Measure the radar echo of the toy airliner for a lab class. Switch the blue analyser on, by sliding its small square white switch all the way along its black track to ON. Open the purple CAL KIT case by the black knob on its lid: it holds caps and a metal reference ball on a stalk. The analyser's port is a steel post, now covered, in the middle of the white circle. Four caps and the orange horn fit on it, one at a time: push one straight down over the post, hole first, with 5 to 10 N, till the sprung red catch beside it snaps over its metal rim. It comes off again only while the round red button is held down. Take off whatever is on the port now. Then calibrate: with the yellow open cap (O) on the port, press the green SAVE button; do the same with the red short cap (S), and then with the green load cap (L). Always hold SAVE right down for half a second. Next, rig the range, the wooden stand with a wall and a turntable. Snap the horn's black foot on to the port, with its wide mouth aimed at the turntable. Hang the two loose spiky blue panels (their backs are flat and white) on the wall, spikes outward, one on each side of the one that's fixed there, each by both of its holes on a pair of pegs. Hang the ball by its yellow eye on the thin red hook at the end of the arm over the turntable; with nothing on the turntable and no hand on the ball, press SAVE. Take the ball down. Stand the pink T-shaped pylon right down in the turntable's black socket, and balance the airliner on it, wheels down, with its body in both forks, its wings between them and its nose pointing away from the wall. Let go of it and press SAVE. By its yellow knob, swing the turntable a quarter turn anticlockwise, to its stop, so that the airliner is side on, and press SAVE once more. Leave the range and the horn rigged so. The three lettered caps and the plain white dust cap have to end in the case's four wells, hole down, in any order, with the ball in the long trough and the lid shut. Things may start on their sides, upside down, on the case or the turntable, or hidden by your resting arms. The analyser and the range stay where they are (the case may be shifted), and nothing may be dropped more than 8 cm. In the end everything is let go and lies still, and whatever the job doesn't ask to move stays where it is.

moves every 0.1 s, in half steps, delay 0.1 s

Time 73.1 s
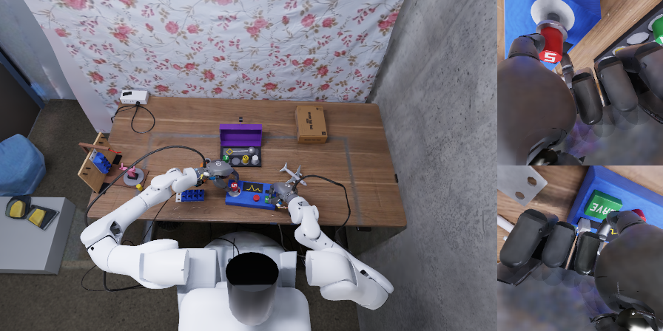C561 R532808382470595492473484405000e611759282 L493804394523596487547500588026e393738314

hold
L500484500
L500466500
L500472502
L498488504
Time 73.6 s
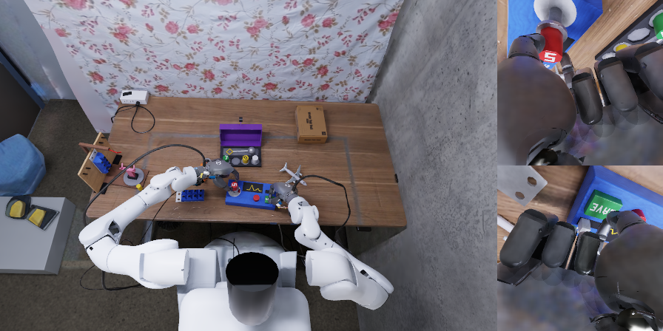C561 R532808382470595492473484405000e611759282 L493801394524596487548500588026e392737314

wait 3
L498506500
L498512502
L498516502
L502512498
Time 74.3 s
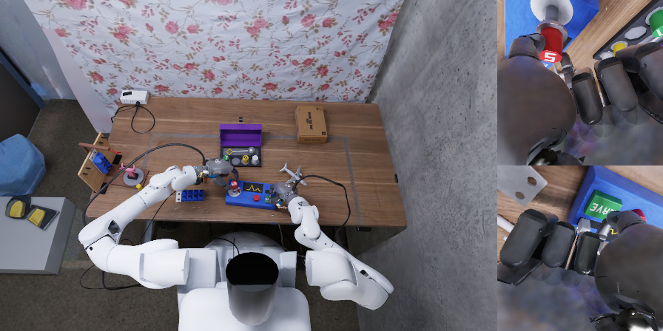C561 R532808382470595492473484405000e611759282 L493801395523596488547500588026e392736314

L504506498
L502502498
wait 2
L502506498
L502510498
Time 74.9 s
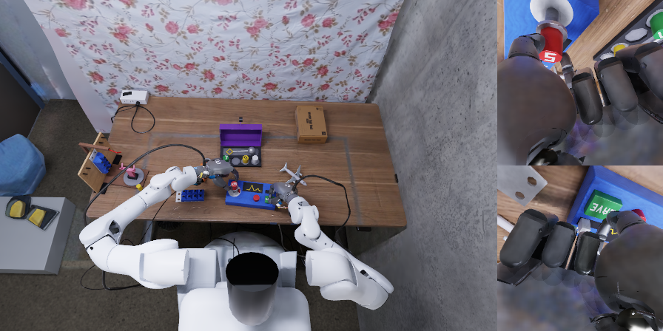C561 R532808382470595492473484405000e611759282 L493802395523596488547500588025e392737314

L502514498
L502514498
L500516498
L500500500
